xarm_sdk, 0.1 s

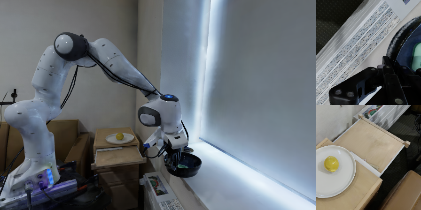R 351 -503 189, 25 3 -97, 96 13 25, 8. Camera -225 -830 568, 79 59 -13, 60 -80 2
arm.set_servo_cartesian([351.3, -503.3, 188.9, 165.7, 0.4, 97.5])
arm.set_gripper_position(73)

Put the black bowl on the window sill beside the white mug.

arm.set_servo_cartesian([380.9, -555.2, 168.9, 166.0, 0.0, 95.4])
arm.set_gripper_position(0)
